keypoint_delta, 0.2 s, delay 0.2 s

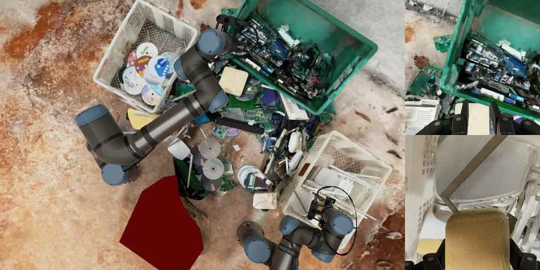R 553 1262 -306, 19 98 -6, 30 0 95, 76. L 112 1056 412, 33 88 33, 92 -23 -31, 32. Camera 1482, -1 100 4, 100 1 0

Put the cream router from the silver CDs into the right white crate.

R500505500512501538488501461 L500500500496501502504499499
